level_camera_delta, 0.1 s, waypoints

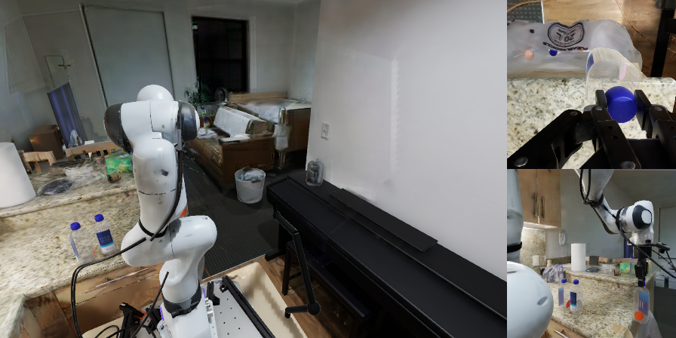R -370 552 1020, 0 100 0, 48 0 -88, 32. Camera 757, 0 41 91, 100 0 0

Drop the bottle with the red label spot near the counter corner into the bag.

R501514499500500500468
